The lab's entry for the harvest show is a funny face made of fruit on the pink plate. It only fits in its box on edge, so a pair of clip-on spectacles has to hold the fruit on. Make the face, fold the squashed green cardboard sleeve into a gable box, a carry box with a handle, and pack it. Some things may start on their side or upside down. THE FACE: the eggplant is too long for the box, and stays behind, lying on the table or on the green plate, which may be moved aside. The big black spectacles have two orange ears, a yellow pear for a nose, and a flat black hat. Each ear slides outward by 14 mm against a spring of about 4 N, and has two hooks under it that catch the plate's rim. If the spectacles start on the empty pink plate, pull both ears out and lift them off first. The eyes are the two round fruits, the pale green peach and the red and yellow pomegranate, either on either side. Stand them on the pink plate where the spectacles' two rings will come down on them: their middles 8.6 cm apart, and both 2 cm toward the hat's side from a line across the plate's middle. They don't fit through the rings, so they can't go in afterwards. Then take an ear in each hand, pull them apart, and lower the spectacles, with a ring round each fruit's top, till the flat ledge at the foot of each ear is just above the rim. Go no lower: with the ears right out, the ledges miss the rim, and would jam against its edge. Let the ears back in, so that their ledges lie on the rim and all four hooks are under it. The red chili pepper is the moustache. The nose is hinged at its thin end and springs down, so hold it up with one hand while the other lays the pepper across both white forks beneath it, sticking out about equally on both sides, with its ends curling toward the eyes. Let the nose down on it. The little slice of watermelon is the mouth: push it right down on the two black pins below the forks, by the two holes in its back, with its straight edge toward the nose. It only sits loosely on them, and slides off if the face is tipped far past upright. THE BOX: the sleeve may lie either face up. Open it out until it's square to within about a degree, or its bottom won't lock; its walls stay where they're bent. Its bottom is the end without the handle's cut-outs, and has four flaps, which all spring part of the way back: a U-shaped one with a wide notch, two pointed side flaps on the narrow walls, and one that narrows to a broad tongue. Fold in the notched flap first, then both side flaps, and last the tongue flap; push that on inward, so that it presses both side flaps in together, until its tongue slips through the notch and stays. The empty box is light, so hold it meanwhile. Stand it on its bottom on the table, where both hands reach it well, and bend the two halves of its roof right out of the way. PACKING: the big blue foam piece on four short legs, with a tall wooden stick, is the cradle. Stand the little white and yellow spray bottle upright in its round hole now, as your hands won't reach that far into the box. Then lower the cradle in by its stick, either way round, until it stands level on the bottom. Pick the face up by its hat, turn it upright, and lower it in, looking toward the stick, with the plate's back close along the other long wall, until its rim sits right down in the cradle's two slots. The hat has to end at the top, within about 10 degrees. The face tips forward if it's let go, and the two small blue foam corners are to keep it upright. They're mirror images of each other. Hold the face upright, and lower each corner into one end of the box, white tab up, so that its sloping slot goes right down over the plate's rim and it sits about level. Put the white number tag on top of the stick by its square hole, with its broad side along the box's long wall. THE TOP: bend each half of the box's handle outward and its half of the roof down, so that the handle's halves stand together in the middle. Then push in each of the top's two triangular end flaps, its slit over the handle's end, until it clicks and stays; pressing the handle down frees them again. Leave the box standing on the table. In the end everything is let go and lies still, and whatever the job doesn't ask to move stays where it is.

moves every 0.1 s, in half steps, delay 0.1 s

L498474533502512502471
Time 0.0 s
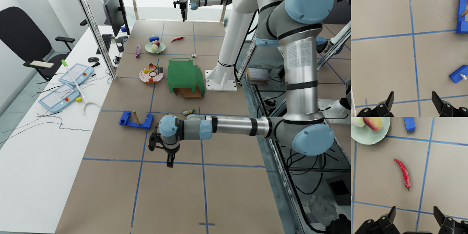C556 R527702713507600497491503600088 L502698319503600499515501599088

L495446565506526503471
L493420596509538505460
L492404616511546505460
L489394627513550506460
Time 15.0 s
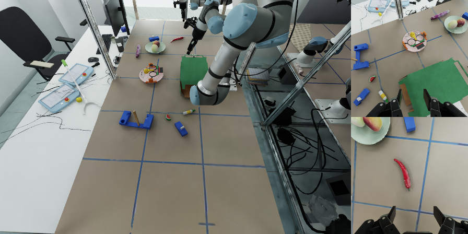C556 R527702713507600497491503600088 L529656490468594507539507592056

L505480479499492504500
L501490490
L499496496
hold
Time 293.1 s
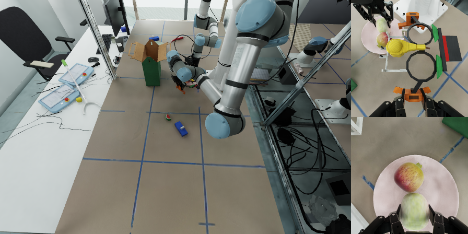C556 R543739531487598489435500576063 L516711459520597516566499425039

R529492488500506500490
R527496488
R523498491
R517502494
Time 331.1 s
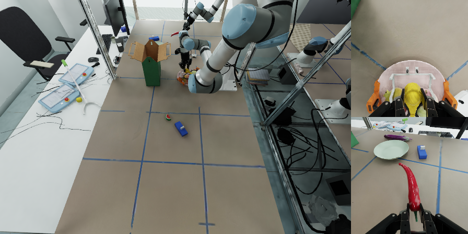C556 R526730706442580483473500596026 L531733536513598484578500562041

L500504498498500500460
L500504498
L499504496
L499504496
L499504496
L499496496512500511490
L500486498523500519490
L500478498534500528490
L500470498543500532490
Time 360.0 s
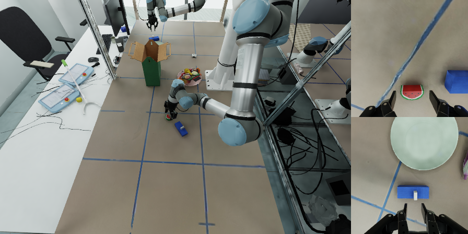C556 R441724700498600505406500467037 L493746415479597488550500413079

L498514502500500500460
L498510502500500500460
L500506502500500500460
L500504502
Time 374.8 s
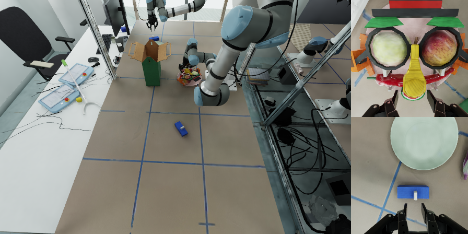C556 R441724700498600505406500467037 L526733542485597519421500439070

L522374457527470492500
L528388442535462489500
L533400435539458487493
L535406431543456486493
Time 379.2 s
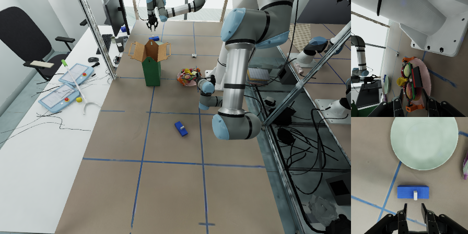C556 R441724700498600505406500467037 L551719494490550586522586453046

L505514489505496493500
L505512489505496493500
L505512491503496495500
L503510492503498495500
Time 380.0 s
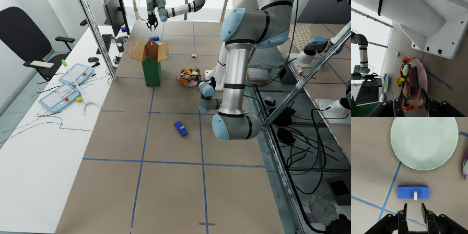C556 R441724700498600505406500467037 L552721492490547588526586457046

L503508495
L503508495503498495500
L503508495
L503508495504498497500
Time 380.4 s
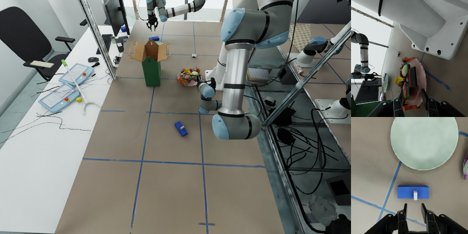C556 R441724700498600505406500467037 L552722491490546588528586458046

L503508495
L501508496504498497500
L502506498
L502504498
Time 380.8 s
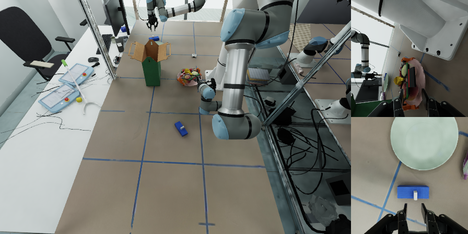C556 R441724700498600505406500467037 L552723491489545589529587459046

hold
hold
hold
hold
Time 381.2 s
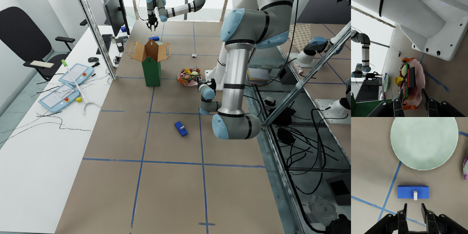C556 R441724700498600505406500467037 L553723490489545589530587460046

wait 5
R498512498
R495524497
R495536495500502500500
R493544491
R492548489
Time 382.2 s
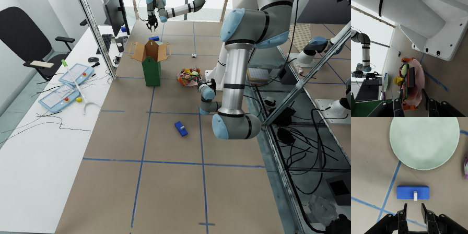C556 R441726700498600505406500467037 L553723490489545589530587460046

R492548489502502500500
R492550489
R495538491
R495540495
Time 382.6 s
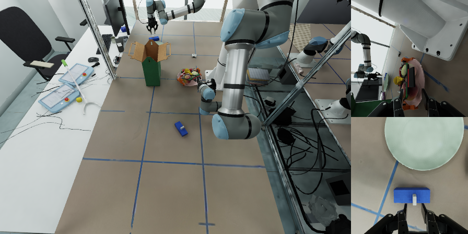C556 R440732699498600505405500468037 L553723490489545589530587460046

R497540496
R498540498
R498534498
R498528498
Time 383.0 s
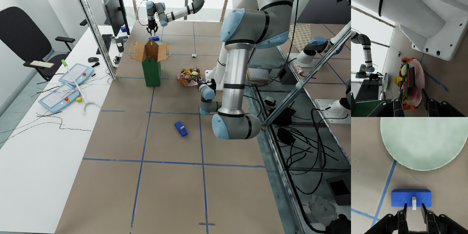C556 R440737699499600505405500468037 L553723490489545589530587460046

R500518498500502500463
R500512498500502500463
R500506498500500500463
R499504496
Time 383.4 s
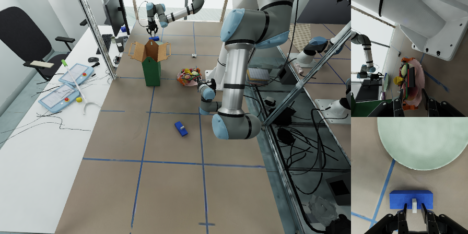C556 R440739699499600505405500468033 L553723490489545589530587460046

R499502496500500500473
R499502496500500500488
R499502496500500500490
R499502496500500500490
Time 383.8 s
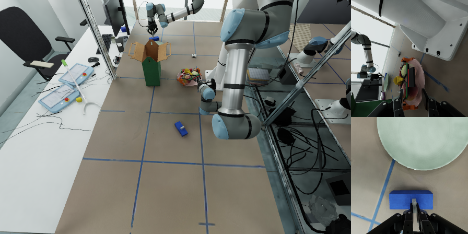C556 R439739699498600505405500469010 L553723490489545589530587460046

R500502498500500500490
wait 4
R500466498
R500432498
R500398498
R501374504
R503398504
R503426504
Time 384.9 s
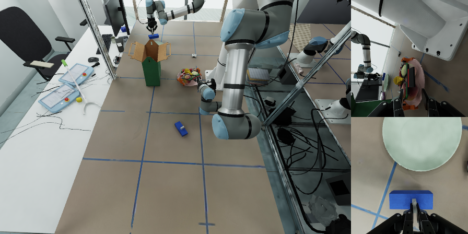C556 R439729698499600505405500468010 L553723490489545589530587460046

R503456504
R502476502
R500488502
R500494502
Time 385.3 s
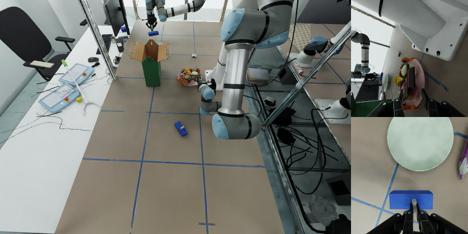C556 R439723698499600505405500468010 L553723490489545589530587460046

R500496502
R500498502
hold
hold
hold
R500498502
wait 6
L499506510500500500493
L499512522500500500493
L498516533500500500493
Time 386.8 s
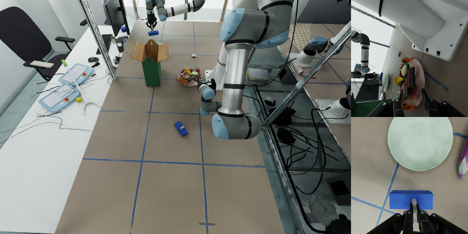C556 R439722699498600505405500469010 L553723491489545589530587460046

L498520541
L498522545
L498522545
L500524546
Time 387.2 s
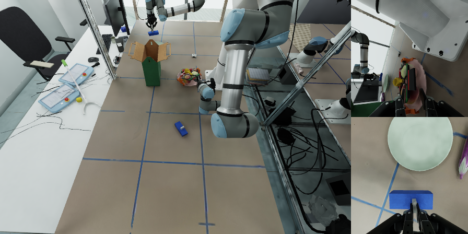C556 R439722699498600505405500469010 L552725495489544589530587460039

L499520540
L498518543500500498491
L496516543500500498491
L494514545500500498491
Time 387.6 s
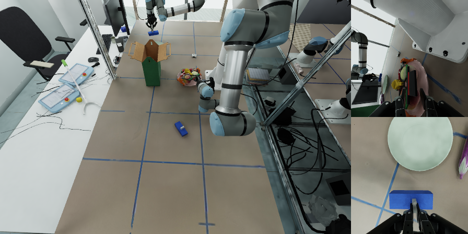C556 R439722699498600505405500469010 L552728500489544589530587460039

L494514547
L494512541
L491496536
L488480530
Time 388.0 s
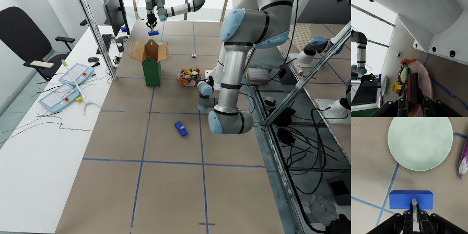C556 R439722699498600505405500469010 L552729505490544589530587460030

L484466528500500500493
L482454529500500500493
L480450531500500500491
L478448531
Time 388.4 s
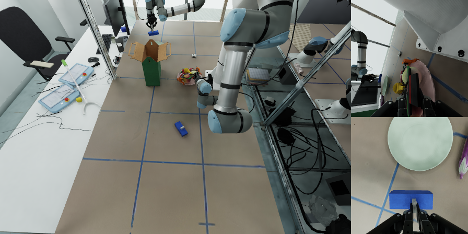C556 R439722699498600505405500469010 L550726508490545589530586460028

L476448534500500500493
L474450534500500500495
L475452536500500500494
L473452536500498500494
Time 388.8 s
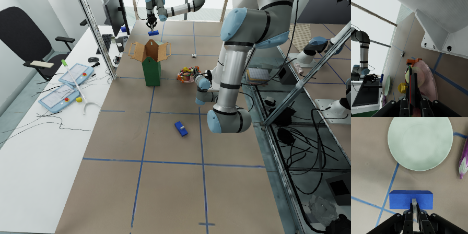C556 R439722699498600505405500469010 L547720512490545589530586460021

L471454538500498500494
L471456540500500500494
L478466531
L485478522
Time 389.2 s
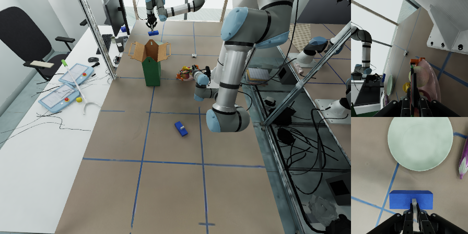C556 R439722699498600505405500469010 L544715516489545589530586460015

L492486513500500500486
L495492507500500500487
L497494505500500500487
L498496502
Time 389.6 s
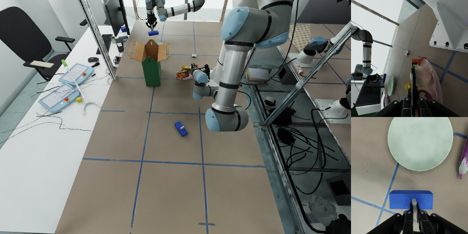C556 R439722699498600505405500469010 L542714518490545589530586460011

L498496502502500500492
L498496502502500500492
L498496502502500500492
hold
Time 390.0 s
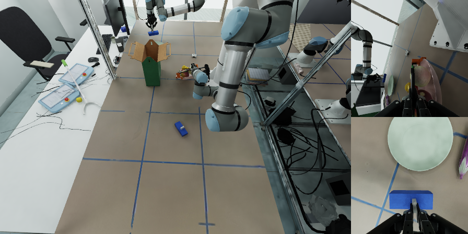C556 R439722699498600505405500469010 L542713518490545589530586460008

hold
hold
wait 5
L484460502494492487492
L466420505487484476492
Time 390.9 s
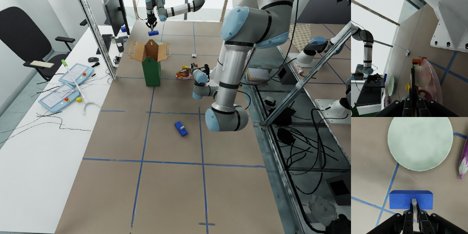C556 R439722699498600505405500469010 L542713519490545589531586460008

L450380507483478462492
L438356506478474455492
L434342507477472449492
L432336507477470447492
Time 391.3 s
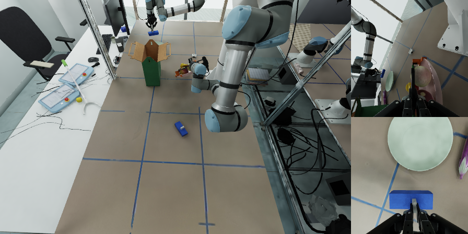C556 R439722699498600505405500469010 L536699520490553584548577457008

L430332508477468447492
L448370503482476460492
L448370503480474460492
L448368503480472460492
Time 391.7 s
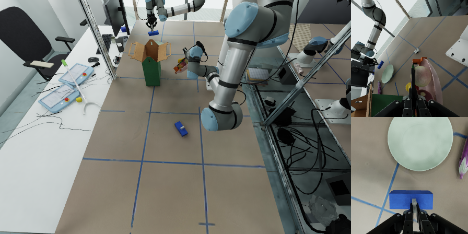C556 R439722699498600505405500469010 L529683521491561578565563458008

L440356506478468459492
L436344507476464457492
L432336507474460455492
L432332505473460453492
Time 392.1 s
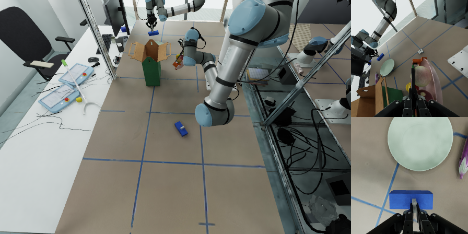C556 R439722699498600505405500469010 L521667522493570571579547462008

L450370503479468465492
L450368503481468464492
L448364505482468468492
L440348506480466468492
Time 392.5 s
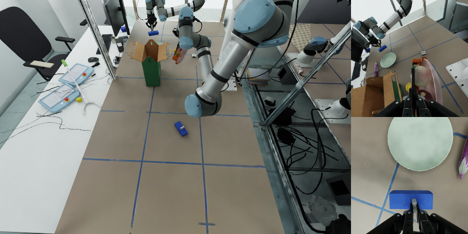C556 R439722699498600505405500469010 L514649522495577563591529471008

L432336507478464469492
L446372505483470476492
L444366506483470476492
L430370508483470476492
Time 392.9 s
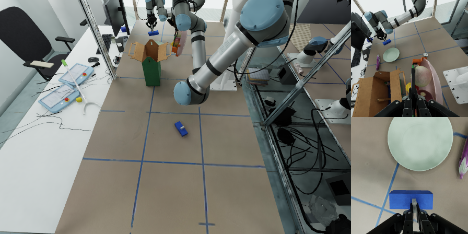C556 R439722699498600505405500469010 L506632523497583556597516482008

L411366512481468476492
L413392512485474480492
L421420511488480486492
L435448509492486489492
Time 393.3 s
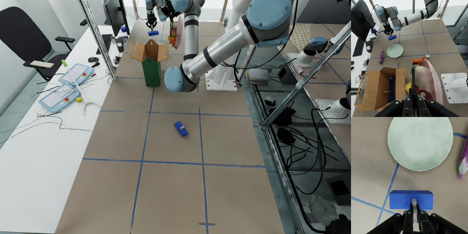C556 R439722699498600505405500469010 L497617525498587550600506493008

L443468508495492493492
L448478507497494494492
L450484507497494496492
L452486507497494496492
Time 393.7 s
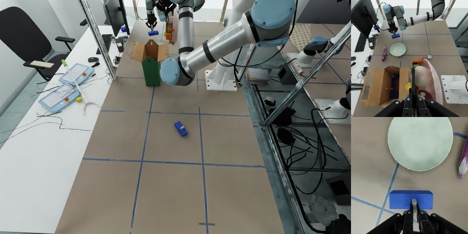C556 R439722699498600505405500469010 L489612526500588547600502498008

L454488506497496496492
L454494506
L454498506
L452502507
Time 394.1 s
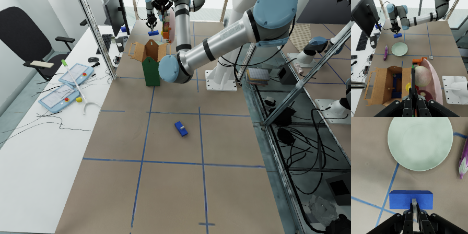C556 R439722699498600505405500469010 L484611526500589546600501499008

L452504507498498498492
L452506507
L452506507
L453508509
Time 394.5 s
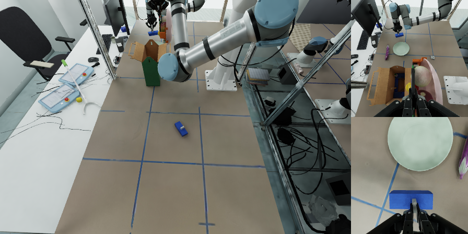C556 R439722699498600505405500469010 L478612527500589546600500500008

L453506509
L453508509
L452508507
L452510507
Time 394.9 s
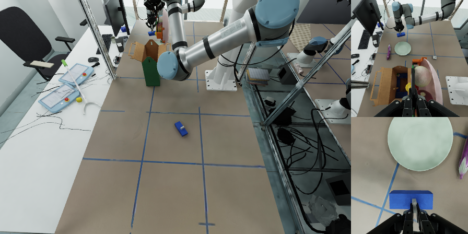C556 R439722699498600505405500469010 L472613528500589545600500500008

L452510507
L452512507
L452512507
L453512509
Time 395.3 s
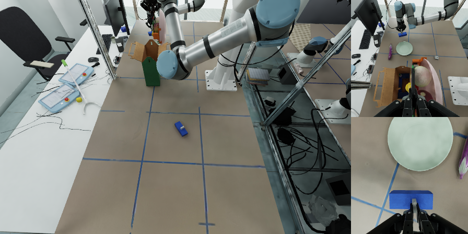C556 R439722699498600505405500469010 L467614529500589545600500500008

L455510508
L467508507
L468506504
L470506504
